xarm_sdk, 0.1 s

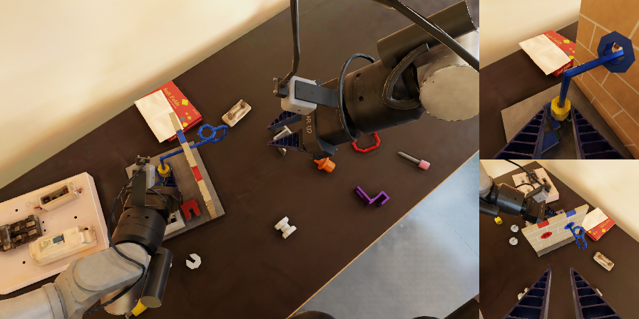R 399 -169 264, 31 67 -68, 92 -40 2, 28. L 494 42 49, 77 -39 -50, -46 -89 -1, 35. Camera 191 -20 810, 32 -14 -94, -39 -92 0
right.set_servo_cartesian([398.7, -169.1, 264.2, 178.2, -47.2, 67.7])
right.set_gripper_position(233)
left.set_servo_cartesian([493.6, 42.3, 49.0, -178.9, -60.0, -28.1])
left.set_gripper_position(292)

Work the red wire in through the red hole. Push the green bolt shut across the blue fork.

right.set_servo_cartesian([398.8, -169.1, 264.1, 178.2, -47.2, 67.7])
right.set_gripper_position(242)
left.set_gripper_position(305)
